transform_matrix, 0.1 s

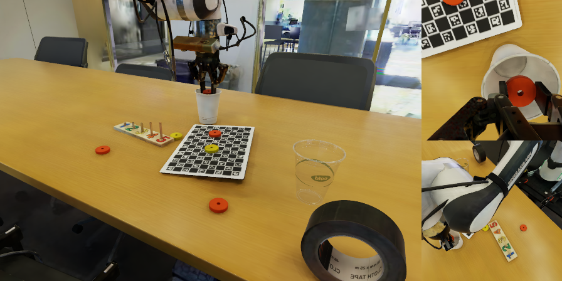R 802 -22 111, 8 0 -100, 13 99 1, 37. Camera -9 -370 352, 83 35 -43, 39 -92 1
matrix: -0.988 0.131 0.081 0.802 0.131 0.991 0.001 -0.022 -0.080 0.012 -0.997 0.111; gripper: 0.037

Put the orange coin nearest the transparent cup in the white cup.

matrix: -0.987 0.130 0.098 0.804 0.131 0.991 -0.003 -0.022 -0.097 0.010 -0.995 0.097; gripper: 0.000
